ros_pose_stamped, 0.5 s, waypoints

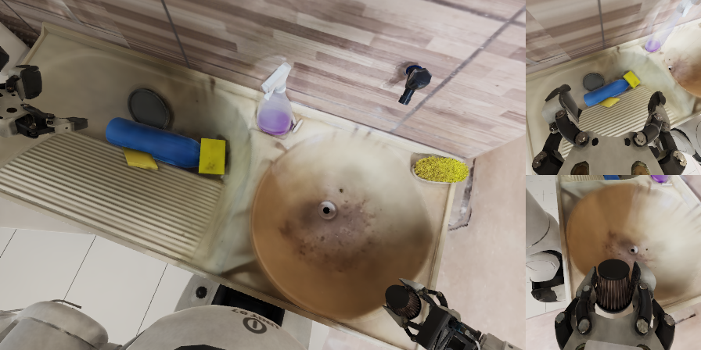R 238 -264 69, 27 81 -52, 96 -26 9, 59. L 356 447 245, 75 -33 -57, -38 -92 4, 120. Camera 231 25 705, 24 9 -97, 34 -94 0
right_pose: {position: {x: 0.2383, y: -0.2639, z: 0.0688}, orientation: {x: -0.679, y: -0.547, z: -0.412, w: 0.264}}
right_gripper: {position: 0.0590}
left_pose: {position: {x: 0.3558, y: 0.4470, z: 0.2454}, orientation: {x: 0.872, y: -0.163, z: 0.449, w: 0.106}}
left_gripper: {position: 0.1202}

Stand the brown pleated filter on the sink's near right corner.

right_pose: {position: {x: 0.2058, y: -0.2917, z: 0.0738}, orientation: {x: -0.639, y: -0.434, z: -0.550, w: 0.318}}
right_gripper: {position: 0.0489}
